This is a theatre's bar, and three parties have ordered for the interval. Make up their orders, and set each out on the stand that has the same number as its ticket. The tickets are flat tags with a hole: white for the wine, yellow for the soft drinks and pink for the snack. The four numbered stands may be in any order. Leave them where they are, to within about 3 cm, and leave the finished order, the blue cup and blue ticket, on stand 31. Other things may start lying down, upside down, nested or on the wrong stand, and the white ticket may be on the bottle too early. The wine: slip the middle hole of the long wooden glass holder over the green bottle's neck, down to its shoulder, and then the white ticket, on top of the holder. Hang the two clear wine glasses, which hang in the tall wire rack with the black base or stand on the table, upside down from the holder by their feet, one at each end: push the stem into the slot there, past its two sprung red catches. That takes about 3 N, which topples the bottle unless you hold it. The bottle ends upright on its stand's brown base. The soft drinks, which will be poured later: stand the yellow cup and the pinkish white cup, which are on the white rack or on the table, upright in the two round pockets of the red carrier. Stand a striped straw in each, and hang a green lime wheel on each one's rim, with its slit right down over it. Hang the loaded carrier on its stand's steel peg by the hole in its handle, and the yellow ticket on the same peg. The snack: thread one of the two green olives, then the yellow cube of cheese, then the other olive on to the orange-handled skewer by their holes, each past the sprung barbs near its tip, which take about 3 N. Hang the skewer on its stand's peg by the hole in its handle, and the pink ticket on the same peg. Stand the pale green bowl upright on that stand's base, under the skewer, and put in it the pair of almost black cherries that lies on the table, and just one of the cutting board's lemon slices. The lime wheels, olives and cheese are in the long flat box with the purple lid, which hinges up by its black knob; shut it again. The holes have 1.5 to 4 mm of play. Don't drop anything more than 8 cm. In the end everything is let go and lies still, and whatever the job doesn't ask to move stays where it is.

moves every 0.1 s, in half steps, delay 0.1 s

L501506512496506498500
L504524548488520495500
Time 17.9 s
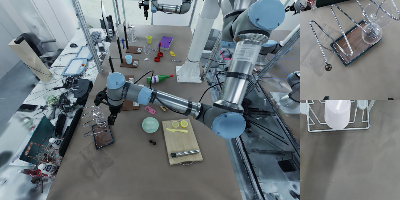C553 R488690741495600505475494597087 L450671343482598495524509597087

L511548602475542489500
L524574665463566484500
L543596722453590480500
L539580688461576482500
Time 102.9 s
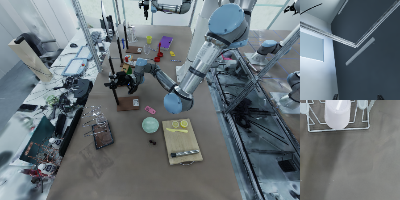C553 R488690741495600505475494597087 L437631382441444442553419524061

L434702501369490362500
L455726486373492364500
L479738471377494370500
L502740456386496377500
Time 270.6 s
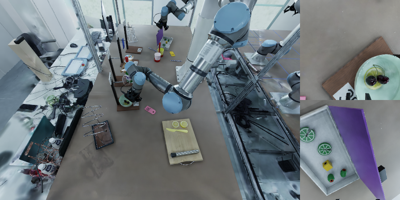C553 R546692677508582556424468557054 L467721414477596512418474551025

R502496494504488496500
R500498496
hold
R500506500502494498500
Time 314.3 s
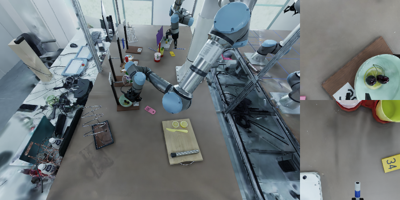C553 R575702587521598499508499600006 L467721414477596512418474551025

hold
hold
R500506500
R500506500
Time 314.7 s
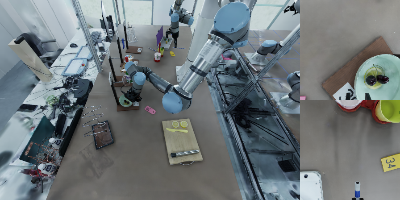C553 R575701587521598499508500600006 L467721414477596512418474551025

R500506500
R500508500
R500506502
hold
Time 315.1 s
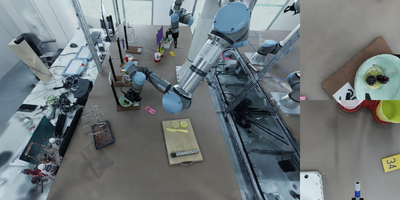C553 R575701587520598498508500600006 L467721414477596512418474551025

hold
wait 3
R494500500502500504494
R476502501507502512494
R452504504513504525494
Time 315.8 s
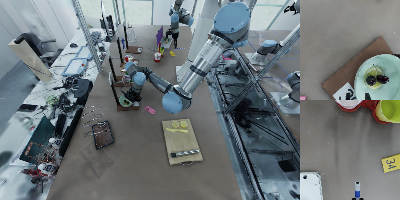C553 R575702587520598499508499600006 L467721414477596512418474551025

R422500506520504541494
R396492509527504555494
R378478510529504565494
R370464508530504571494
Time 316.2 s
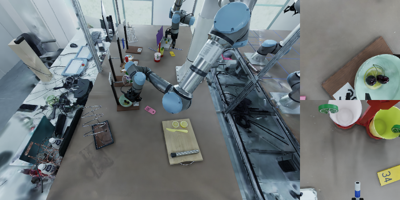C553 R567703588505600507510493599006 L467721414477596512418474551025

R374452504527502569494
R388446500523500563494
R414452496516498549494
R442464495510498534494
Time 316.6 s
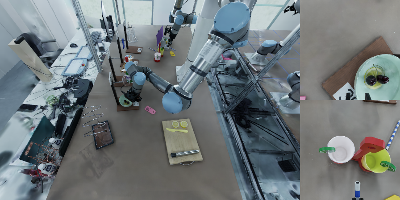C553 R552698589478596519514484598006 L467721414477596512418474551025

R466476496505498520494
R482486497502500510494
R492492498
R496494498
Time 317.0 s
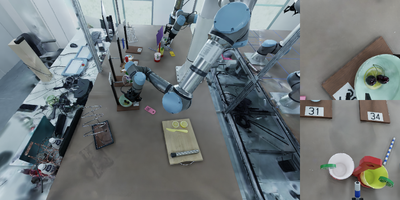C553 R547695589467592522516482597006 L467721414477596512418474551025

R498496498
R500496498
R492500498500500504494
R470504499503498514494
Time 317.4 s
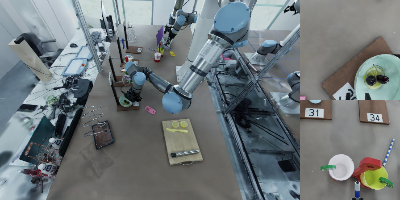C553 R546694589467592522516482597006 L467721414477596512418474551025

R438508499507496528494
R406510497512494543494
R380508494517492557494
R363502489519490567494
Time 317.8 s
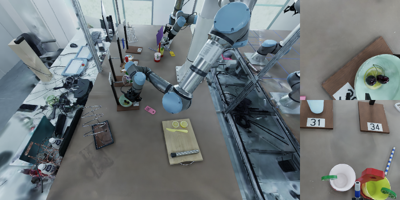C553 R540695588457587524517482597006 L467721414477596512418474551025

R361494481520488571494
R373486474517486569494
R393482473515486561494
R421484476512488547494
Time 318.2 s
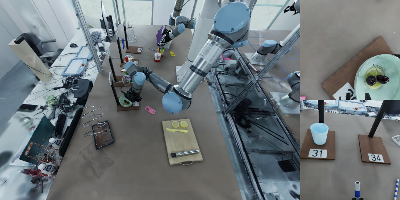C553 R523694587434570527518479596006 L467721414477596512418474551025

R449488484508492532494
R471494489505494518494
R486498495502498510494
R494502498
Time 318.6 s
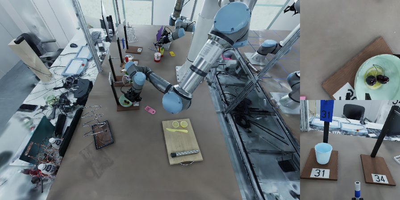C553 R516692584422557527517478596006 L467721414477596512418474551025

hold
hold
hold
hold
